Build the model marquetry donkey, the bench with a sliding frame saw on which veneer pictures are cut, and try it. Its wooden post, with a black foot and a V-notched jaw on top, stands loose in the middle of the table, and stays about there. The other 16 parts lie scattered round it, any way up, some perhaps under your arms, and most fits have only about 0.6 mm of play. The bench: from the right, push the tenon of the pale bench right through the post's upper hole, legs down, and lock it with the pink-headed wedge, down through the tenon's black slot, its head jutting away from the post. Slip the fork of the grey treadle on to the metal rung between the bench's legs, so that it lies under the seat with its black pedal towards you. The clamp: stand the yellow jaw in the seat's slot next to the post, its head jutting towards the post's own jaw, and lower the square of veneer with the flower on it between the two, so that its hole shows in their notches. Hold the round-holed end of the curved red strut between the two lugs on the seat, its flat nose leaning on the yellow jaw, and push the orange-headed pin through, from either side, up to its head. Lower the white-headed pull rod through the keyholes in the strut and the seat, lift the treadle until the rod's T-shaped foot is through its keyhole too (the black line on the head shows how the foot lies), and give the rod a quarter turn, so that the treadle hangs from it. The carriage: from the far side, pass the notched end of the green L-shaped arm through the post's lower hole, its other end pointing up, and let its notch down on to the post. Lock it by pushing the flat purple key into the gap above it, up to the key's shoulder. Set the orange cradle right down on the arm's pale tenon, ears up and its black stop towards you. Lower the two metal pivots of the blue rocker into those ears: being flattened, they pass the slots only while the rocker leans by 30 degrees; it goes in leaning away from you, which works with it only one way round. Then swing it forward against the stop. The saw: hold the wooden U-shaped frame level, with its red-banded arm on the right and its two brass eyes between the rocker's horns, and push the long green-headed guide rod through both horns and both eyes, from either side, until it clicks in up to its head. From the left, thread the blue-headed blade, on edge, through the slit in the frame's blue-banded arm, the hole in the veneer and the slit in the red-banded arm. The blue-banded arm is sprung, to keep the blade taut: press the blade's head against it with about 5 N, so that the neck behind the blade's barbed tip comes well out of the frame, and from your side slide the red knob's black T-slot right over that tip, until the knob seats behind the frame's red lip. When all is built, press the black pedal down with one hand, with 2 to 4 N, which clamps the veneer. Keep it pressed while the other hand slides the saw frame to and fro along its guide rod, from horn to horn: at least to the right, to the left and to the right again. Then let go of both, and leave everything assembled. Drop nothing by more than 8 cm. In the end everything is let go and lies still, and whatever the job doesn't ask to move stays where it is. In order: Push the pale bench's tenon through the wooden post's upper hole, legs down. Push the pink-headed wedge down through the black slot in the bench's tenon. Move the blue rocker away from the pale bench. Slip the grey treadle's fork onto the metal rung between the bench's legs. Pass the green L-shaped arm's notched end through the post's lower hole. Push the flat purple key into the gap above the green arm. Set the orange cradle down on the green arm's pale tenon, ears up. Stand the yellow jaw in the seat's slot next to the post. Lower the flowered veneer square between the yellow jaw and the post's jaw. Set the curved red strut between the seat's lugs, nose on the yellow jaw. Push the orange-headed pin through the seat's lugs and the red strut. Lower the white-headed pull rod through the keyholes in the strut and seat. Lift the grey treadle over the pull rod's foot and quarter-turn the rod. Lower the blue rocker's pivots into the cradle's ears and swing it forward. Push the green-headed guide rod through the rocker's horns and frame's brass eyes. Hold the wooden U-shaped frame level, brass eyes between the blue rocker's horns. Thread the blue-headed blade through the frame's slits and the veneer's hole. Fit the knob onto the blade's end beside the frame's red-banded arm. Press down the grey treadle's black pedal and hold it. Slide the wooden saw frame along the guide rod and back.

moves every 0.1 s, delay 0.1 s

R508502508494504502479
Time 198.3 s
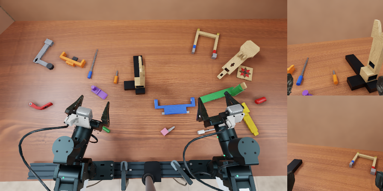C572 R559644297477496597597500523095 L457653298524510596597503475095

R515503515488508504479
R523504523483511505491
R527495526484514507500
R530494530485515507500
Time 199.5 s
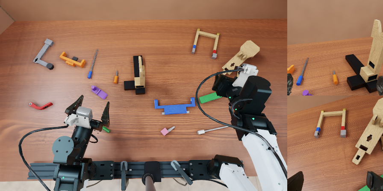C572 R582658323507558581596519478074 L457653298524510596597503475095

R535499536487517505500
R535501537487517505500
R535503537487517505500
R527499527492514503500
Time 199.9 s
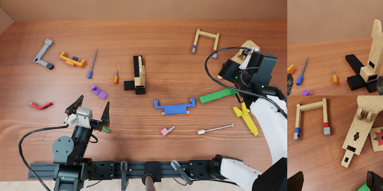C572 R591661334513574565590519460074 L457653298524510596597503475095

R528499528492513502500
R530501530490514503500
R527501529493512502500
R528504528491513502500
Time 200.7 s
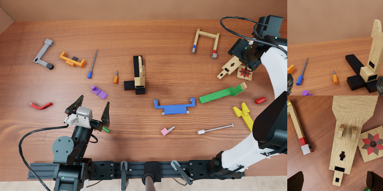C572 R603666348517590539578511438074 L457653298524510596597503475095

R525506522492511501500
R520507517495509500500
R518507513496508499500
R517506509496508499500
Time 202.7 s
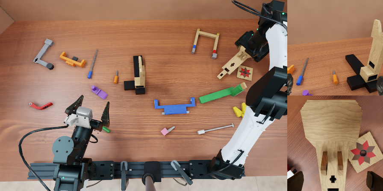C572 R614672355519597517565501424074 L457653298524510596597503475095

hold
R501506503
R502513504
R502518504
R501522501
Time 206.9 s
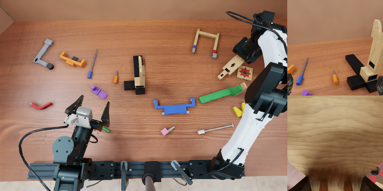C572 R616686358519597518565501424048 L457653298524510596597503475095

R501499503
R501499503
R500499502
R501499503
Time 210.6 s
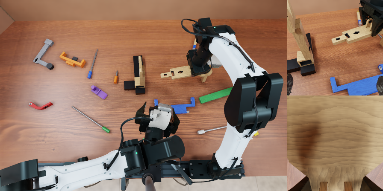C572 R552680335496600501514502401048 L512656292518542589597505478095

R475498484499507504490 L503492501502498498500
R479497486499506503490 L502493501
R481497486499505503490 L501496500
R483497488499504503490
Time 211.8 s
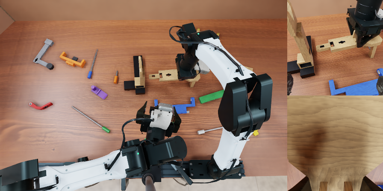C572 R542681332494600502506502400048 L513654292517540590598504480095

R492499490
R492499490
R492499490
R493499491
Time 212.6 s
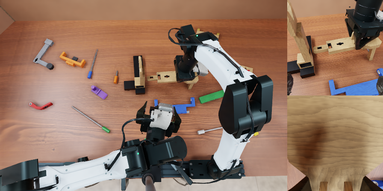C572 R540681330492600501506501400048 L513654292517540590598504480095

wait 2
R499499500
hold
R498499501
R497499501
R497499502
R497498502
R497498503
R496498503
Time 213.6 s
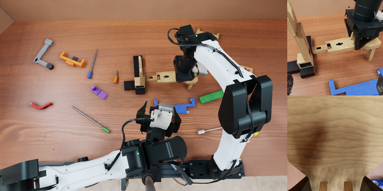C572 R539681330492600500506501400048 L513654292517540590598504480095

R495498503
R495498503
R495498504
R496498504
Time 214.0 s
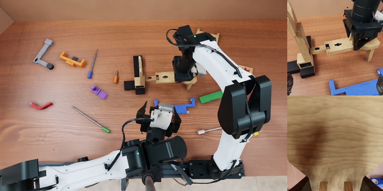C572 R538681329492600500506501400048 L513654292517540590598504480095

R495498504
R495498505
R495498505
R496498506
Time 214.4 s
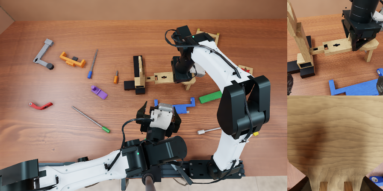C572 R537681329491600500506501400048 L513654292517540590598504480095

R495498506
R495498506
R495499506
R495499506
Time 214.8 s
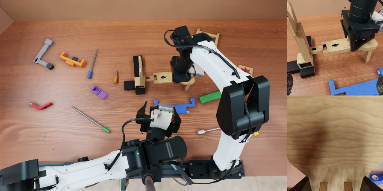C572 R536681329491600500504501400048 L513654292517540590598504480095

R494499506
R495499507
R497499507501498499490
R497499507501497499490
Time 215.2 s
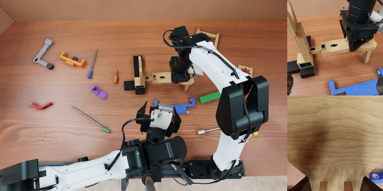C572 R535680329491600500504501400048 L513654292517540590598504480095

R498499507501497499490
R498500507
R498500506
R499500505
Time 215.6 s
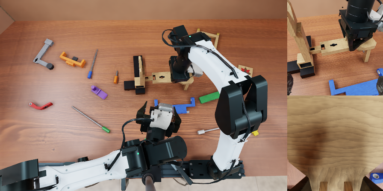C572 R534680329492600500506501400048 L513654292517540590598504480095

R500500504
R500500503
hold
hold
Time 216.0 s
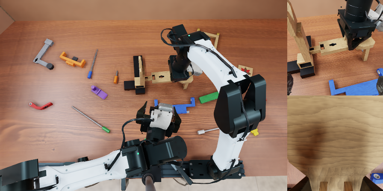C572 R534680330492600500508501400048 L513654292517540590598504480095

hold
R496500500
R492501499
R488501499
R486501498
R490501498
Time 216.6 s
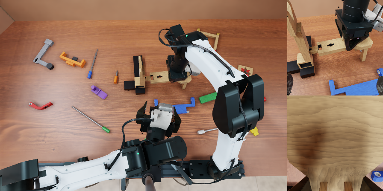C572 R532680330492600500508501400048 L513654292517540590598504480095

R491501498
R492501498
R491501498
R491501498
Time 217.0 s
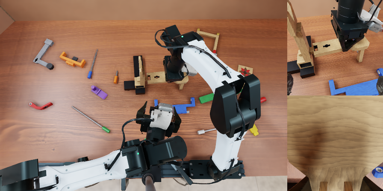C572 R528680330492600501508501400048 L513654292517540590598504480095

R491501498
R491501498
R493501498
R496501499
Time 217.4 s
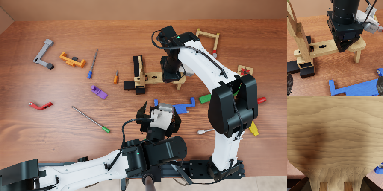C572 R526680329492600501508501400048 L513654292517540590598504480095

R497501499
R497501499
R497501499
R497501499
R497501499
R497501499
R497501499
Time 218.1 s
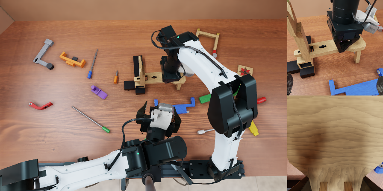C572 R526680329493600500507501400048 L513654292517540590598504480095

R497501500
R498501500
R498501500
R498501500
R498501500
R499500500500500500523 L490499503500502499500
R500500500500500500523 L481498506500505498500
R502500500500500499514 L467499509502508498500
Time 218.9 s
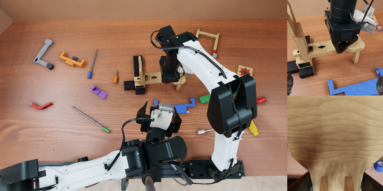C572 R523680329491600501508502400069 L513653292520540589597501477095

R511502501 L456501511503510499500
R513502502 L460506508503512503500
R514495501 L464508507504514504500
R514487501 L466509508504516503500
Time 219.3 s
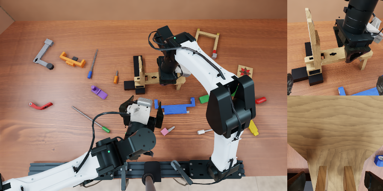C572 R522679329490600501507502400069 L499651297528534590596495472095

R512482501 L467510508504516502500
R513475498500499499500 L470508504505518501500
R513469494500498499500 L472507501506521501500
R513467493501497500500 L477506497507521500500
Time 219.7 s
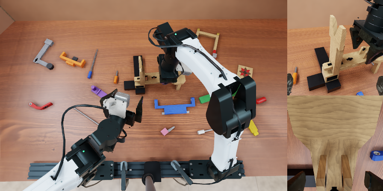C572 R523674327492600498508498400069 L483650303534528590594495466095

R512462486502494501500 L483504494508523500500
R511459477503491503500 L487503491510524500500
R510458473503489503500 L489502490510524501500
R512469463501487504500 L488503489509525501500
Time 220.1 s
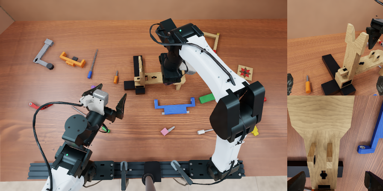C572 R524663323489599499513501401069 L471648306544518588590496456095

R512483454499485503500 L486504489509525500500
R512492450497484503500 L485507488508525500500
R512500451498484503500 L490514482504524500500
R512507453498484503500 L493515478502522500500
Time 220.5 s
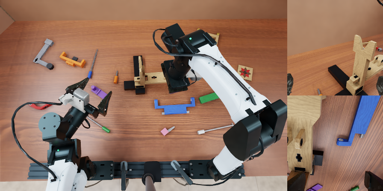C572 R526660309486599496526500403069 L460645308554508583584502445095

R513512453498485503500 L493513476502520500500
R513518456499486503500 L499510480502516500500
R514523459499487503500 L506508483501512500500
R514526460499487503500 L509506487501508500500
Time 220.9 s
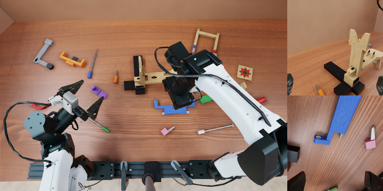C572 R528665297482598493538501408069 L457647305565506576576502435095

R514529462498488502500 L506506490501504501500
R514528465498489502500 L503507492
R513525469499490502500 L502507493
R513521473499492501500 L502505494
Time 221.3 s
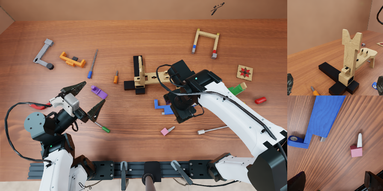C572 R530675288480598490547501412069 L458647303568506574574503432095

R511513480499494501500 L501503496
R510511483499495500500 L500502498
R510511484500495501500
R510511484500495500500
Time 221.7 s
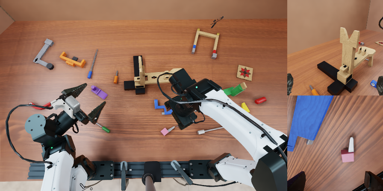C572 R531679284479597489550501414069 L458648302568506573573504432095

R510510484500496500500
R510509486500496500500
R510508486499497500500
R510508486499496500500
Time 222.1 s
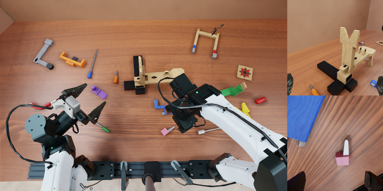C572 R531681281479597489552502415069 L458648302568506573573503432095

R510509487500497500500
R509507488500497500500
R509505490
R508503492
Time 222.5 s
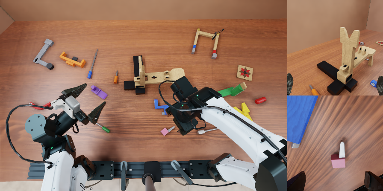C572 R532683280478597488553502415069 L458648302568506573573503432095

R508503492
R508503492
R508503492
R506502495
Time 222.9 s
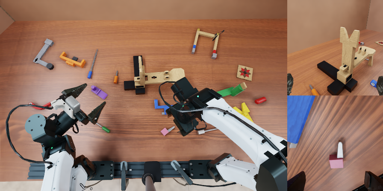C572 R533683278478597488554502416069 L458648302568506573573503432095

R505501497
R503501498
R502501499
R502500500
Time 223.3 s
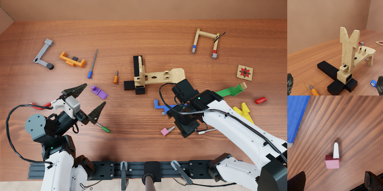C572 R533683278478597488556502417069 L458648302568506573573503432095

hold
hold
R500507500500501500464
R499514499500501500464
R498519497500501500484
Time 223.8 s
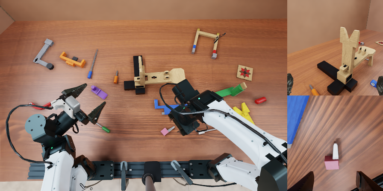C572 R533685278478597489555503417034 L458648302568506573573503432095

R497521496
R497521495
R497519495
R497516495
